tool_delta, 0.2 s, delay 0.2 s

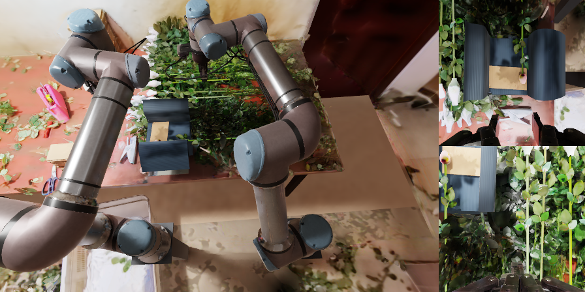R -75 765 720, 0 100 0, -7 0 100, 0. L -338 682 545, 0 100 0, 7 0 -100, 44. Camera 1847, -1 89 46, 100 1 0

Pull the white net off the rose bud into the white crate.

R508525600501500499531 L500500500500500500499
